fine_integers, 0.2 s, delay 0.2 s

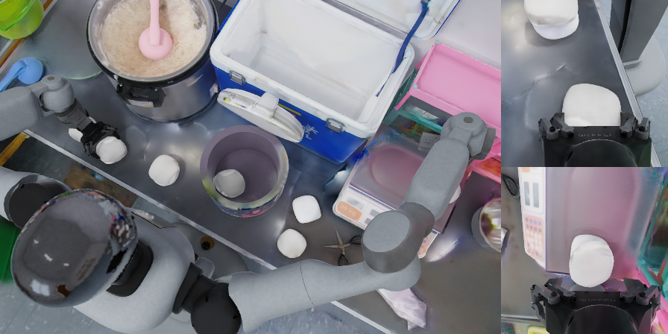R 585 -601 222, 4 -32 -95, 99 11 0, 100. L 223 369 15, -10 -39 -92, -97 23 1, 82. Camera 76 -245 1397, 23 12 -97, 48 -88 0
58452,-60150,22152,19202,21479,-3159,9960,22272,36933,1518,17352,-21837,3537,8190

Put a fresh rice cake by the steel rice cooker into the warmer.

58455,-60154,22153,19208,21470,-3162,10034,22689,36766,7050,17384,-21928,3687,7550
